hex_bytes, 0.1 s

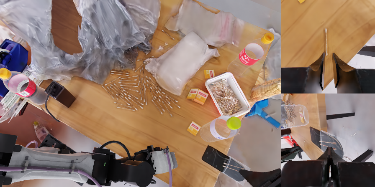R 356 736 -42, -38 56 74, 50 79 -34, 0. L 59 715 1, 78 60 19, 24 -1 -97, 16. Camera 758, 0 95 31, 100 0 0

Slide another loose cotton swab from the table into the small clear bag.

800800800800800800FFF7FB80D7FF7FE7FF807CE2
